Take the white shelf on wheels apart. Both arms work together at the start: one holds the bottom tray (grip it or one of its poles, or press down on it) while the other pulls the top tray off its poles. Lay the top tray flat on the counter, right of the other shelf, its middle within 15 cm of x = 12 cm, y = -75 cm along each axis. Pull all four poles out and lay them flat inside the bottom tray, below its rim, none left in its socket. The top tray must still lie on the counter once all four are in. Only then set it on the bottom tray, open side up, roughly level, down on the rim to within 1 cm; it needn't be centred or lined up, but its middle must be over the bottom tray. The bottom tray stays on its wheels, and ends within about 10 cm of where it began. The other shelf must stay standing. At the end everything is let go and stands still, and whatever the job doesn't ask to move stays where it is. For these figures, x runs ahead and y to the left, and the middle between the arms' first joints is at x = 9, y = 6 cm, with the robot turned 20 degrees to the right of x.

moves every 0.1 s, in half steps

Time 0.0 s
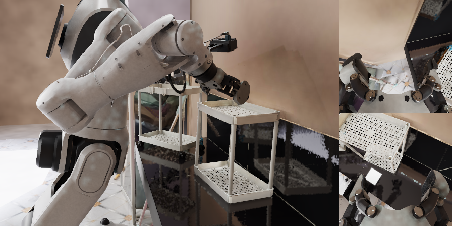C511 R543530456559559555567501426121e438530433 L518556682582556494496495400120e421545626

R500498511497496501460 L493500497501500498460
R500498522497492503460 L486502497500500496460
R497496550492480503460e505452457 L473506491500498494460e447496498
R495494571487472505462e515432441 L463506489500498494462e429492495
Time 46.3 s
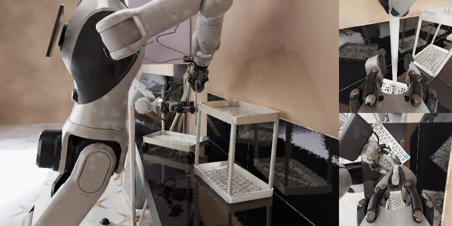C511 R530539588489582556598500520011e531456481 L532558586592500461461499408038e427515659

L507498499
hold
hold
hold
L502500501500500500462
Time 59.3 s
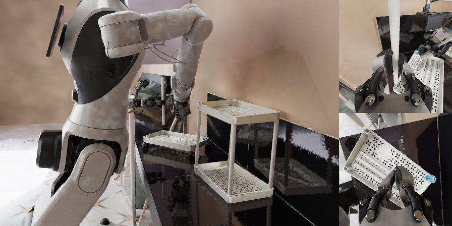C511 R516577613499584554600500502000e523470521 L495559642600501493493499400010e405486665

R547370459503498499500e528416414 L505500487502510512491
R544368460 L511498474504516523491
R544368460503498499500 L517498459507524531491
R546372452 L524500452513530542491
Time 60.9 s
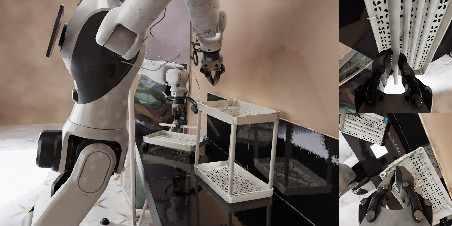C511 R544527533515585550596500471000e505456431 L513589615502600498441500419011e448506659

R521492375503520499500 L498540495505502509491
R520490376504522500500e426704407 L498522499
R521488381504522500500e438780455 L495510496e514484502
R520486392507522499500 L497504497e514476503
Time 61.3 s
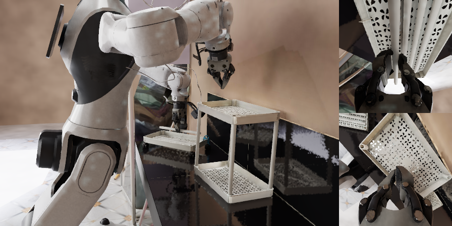C511 R548527505522586545590499457000e490493415 L513593614500600500440500420011e451507657

R522490384509524499500
R522498377506526502500e410526483
R518510367498530506500e412480473
R513514367495532507500 Le509484504
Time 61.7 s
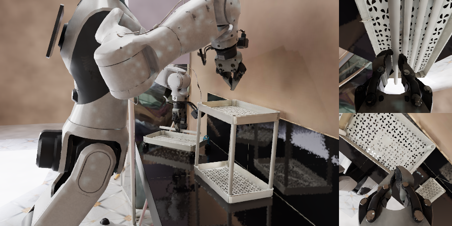C511 R552526480530585542581500441000e475506414 L513593614500600500440500420011e452505657

R511516366495532507500 Le511480505
R511518368494532509500 L502500505
R507518371494534510500
R505520372494536510500
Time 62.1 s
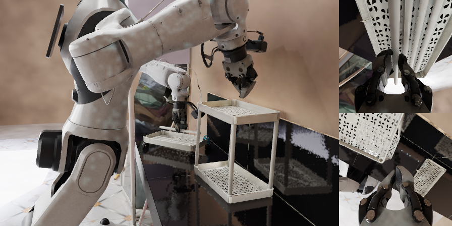C511 R554529454534589532565502424000e464502412 L513593614500600500440500420011e454503658

R505524372492538510500
R503530376491540511500 Le508484501
R500534379493540512500 Le510480502
R499550385492536514500
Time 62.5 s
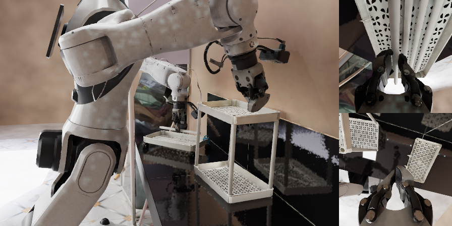C511 R555536429533593517542502409000e460499412 L513593615500600500440500420011e455501658

R499562392492534514500
R500586411494530515500
R500602426494526515500
R496620451493516517500
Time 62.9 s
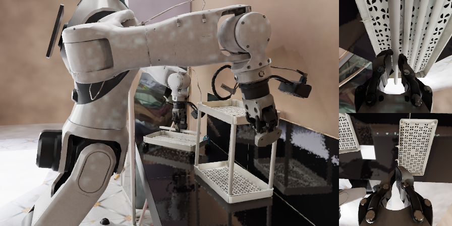C511 R555554412527596507523500403000e461498411 L513593615500600500440500420011e455500658

R494630472496508516500 Le508486501
R492636488496502516500 Le508484501
R492636493496500516500
R493616497497500514500
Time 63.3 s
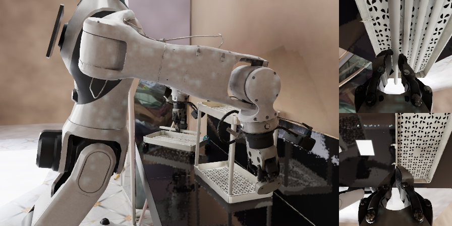C511 R555581410518598504521500402000e469496411 L513593615500600500440500420011e456499658

R493596497497502512500
R494564498497500507500
R495540496
R499518497
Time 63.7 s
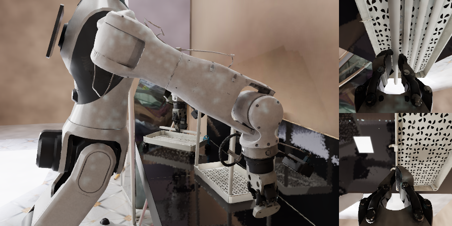C511 R554593410514599503521500402000e476495411 L513593614500600500440500420011e456498658

R499506497 Le504490500
Le504490500
hold
hold
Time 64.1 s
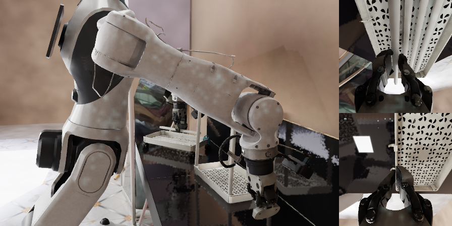C511 R554593409514599503521500402000e476495411 L513593614500600500440500420011e457498658

hold
L501510503500496500491
L502520505500492500491
L497538503
L496550500
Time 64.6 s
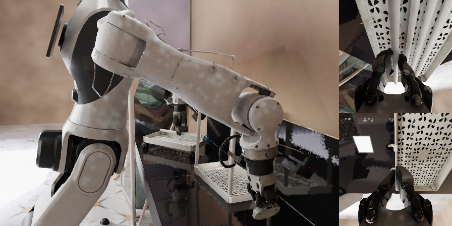C511 R554593409514599503521500402000e476495411 L514596615500600500443500418011e457499657

L494542500
L496528500
L497514501
L497506501
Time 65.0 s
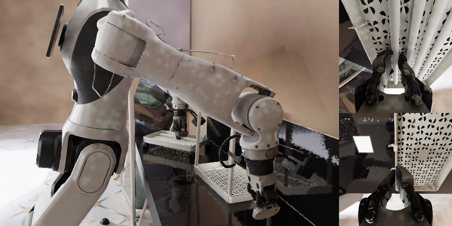C511 R554593409514599503521500402000e476495411 L513602615500600500443500418011e458502656

hold
hold
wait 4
R500500500500500500540 L500500500500500500514
R500500500500500500540 L500500500500500500512
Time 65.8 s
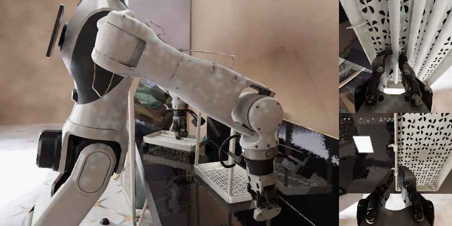C511 R554593409514599503521500402020e476495411 L513603615500600500443500418016e458502656

R500500500500500500534 L500500500500500500510
R500500500500500500514
hold
hold
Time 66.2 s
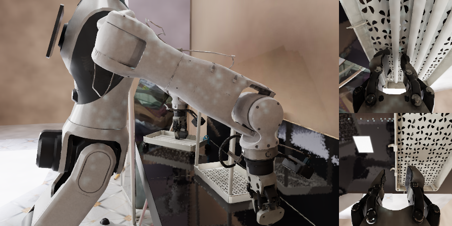C511 R554593409514599503521500402044e476495411 L513603615500600500443500418022e458502656

hold
hold
L500488500
L500476500
L499446502
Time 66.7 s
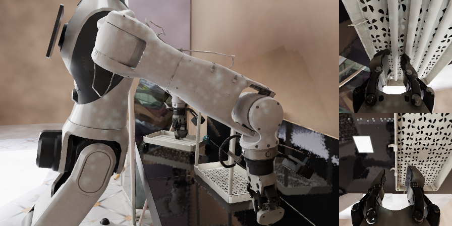C511 R554593409514599503521500402044e477495411 L512599615499600500443500418022e456500657

L497426503497498497500
R500512500 L478426512490498483500
R500524500 L452436523485498474500
R496538498 L421452535479496468500
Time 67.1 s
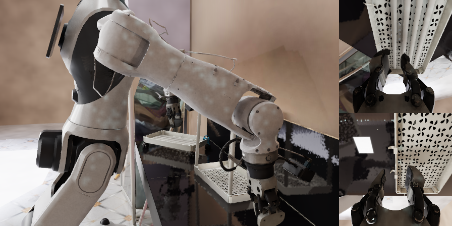C511 R555596410515599503521500402044e479494412 L506586618514599491444501417022e439492664

R496546498 L410464535474496459500
R494542498 L393474539473494461500
R493538497 L390474537472494463500
R494532498 L392474538474494463500
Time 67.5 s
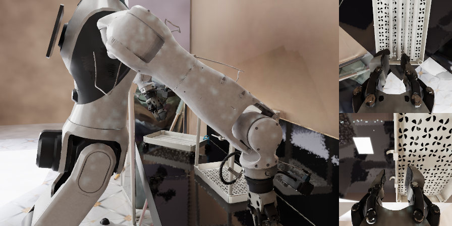C511 R555604410515599503521500402044e485492413 L488579625545585472445502417022e402478664

R493528497 L392478542473494465500
R494514498 L394480543473494465500
R494506498 L394482547475492466500e463442468
L408486540477492471500e493462486
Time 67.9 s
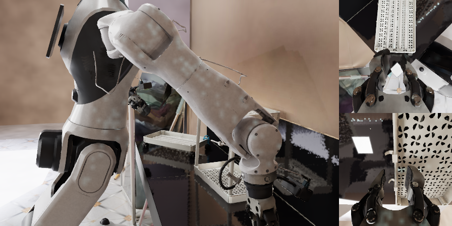C511 R555607409514599503521500402044e488491414 L472573631565564460447501415022e386466656

L418492536481494477500
L444496525489496485500
L465500518494496493500
L487498505
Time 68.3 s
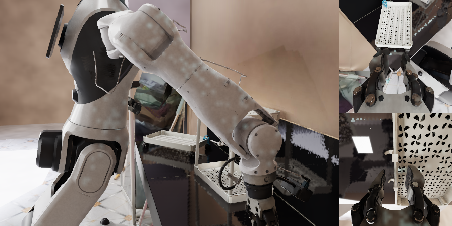C511 R555607409514599503521500402044e488491414 L460571637574550456449499414022e387464656

L495502502
hold
hold
R498500499498500510460
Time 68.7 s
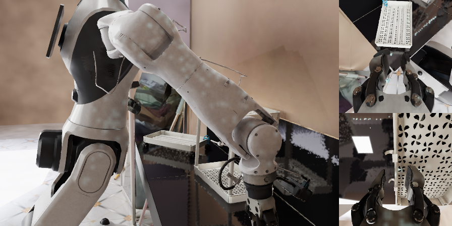C511 R554607409512599503521500402037e489491414 L459571637574550456450499414022e387464656

R498500499496500520460
R503498499497498514470
R500500496496498505490
R495502496
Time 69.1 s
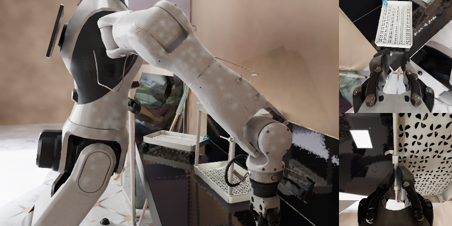C511 R555607410506600501521500402004e496489417 L459571637574550456450499414022e387464656

R494502498
R494502498
R494502498
R494502498
R494502498
R494502498
R494500498
R496500498
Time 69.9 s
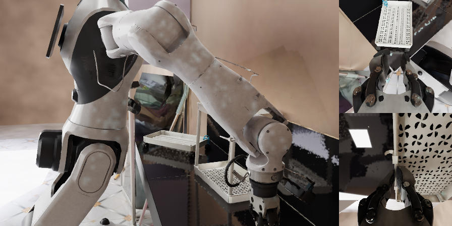C511 R555607409505600500521499402004e496489417 L459571637574550456450499414022e387464656

hold
hold
Re515486506
Re536466517
Re548458526
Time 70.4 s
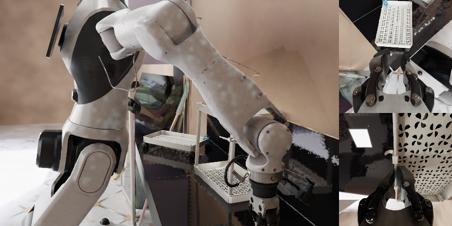C511 R554607409504600501521500402004e500486419 L459571637574550456450499414022e387464656

hold
hold
hold
hold
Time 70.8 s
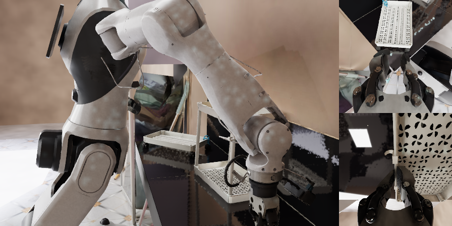C511 R554607409504600500521499402004e502483420 L459571637574550456450499414022e387464656

hold
R501488503
R499476502
R504446502
R507452503
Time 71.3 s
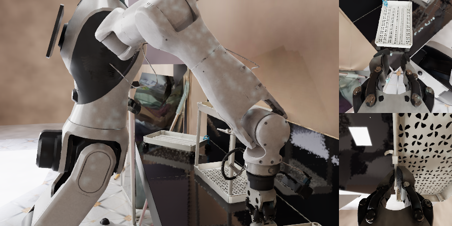C511 R552601409503600500521500402004e500478419 L459571637574550456450499414022e387464656

R513434501
R501396498
R495364491
R494356489
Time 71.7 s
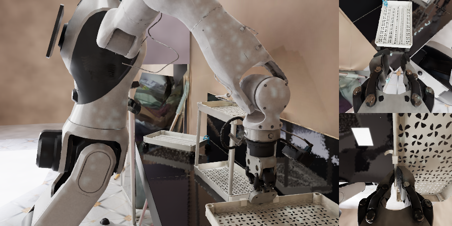C511 R551580409504600501521501402004e500458425 L459571637574550456450499414022e387464656

R492356493
R490356498499498497496
R488358502499494497496
R484366519499484497496
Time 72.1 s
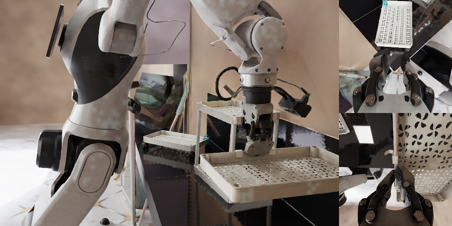C511 R547552410504600502525501403004e491438434 L459571637574550456450499414022e387464656

R479374535499476497496
R470398557499464497496
R466418568499454497496
R463446584501448498496
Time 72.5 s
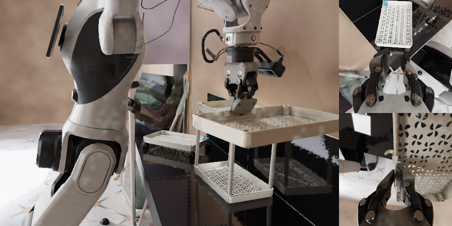C511 R540534422503600502551501414004e478425443 L459571637574550456450499414022e387464656

R467462590500446496496
R468474599501444498496
R469478602501444498496
R474482606501446498496
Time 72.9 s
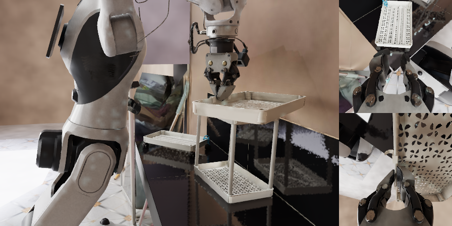C511 R532529442502600504581501441004e467422446 L459571637574550456450499414022e387464656

R478484608502448496496
R483488610501448498496e476506490
R484490612501450498496e491506490
R486494618501450498496
